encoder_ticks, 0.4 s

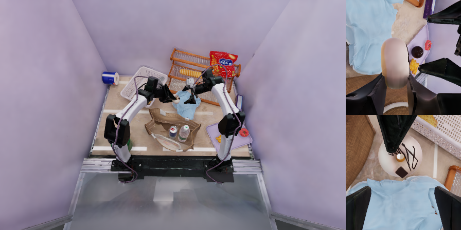R joints 15 121 121 -68 -60 -77, 416 -62 222, -3 89 -46, 98 13 17, 85. L joints -23 105 88 -22 35 -47, 401 14 206, 38 -76 -53, -4 -59 81, 24. Camera -108 49 967, 45 -4 -89, 0 -100 5
2218,3423,3424,1269,1367,1174,85,1782,3243,3045,1798,2442,1511,24

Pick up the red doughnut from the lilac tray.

2144,3137,3014,1573,1441,1410,85,1862,3214,3035,1798,2449,1503,4
